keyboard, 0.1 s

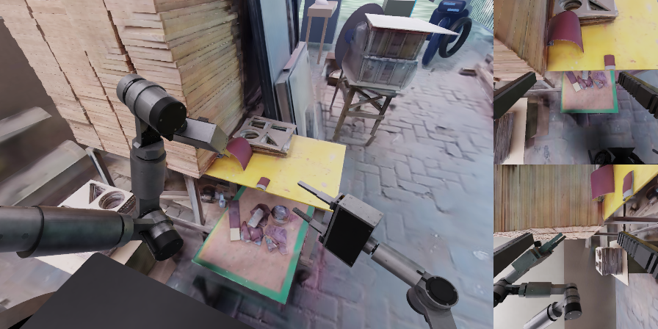R 135 450 399, -69 0 72, 0 100 0, 92. L -98 389 527, 24 79 57, 92 0 -40, 92. Base. Head 23 40. Camera 590, 0 64 77, 100 0 0

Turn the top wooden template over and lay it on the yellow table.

B 4 -3 0.0
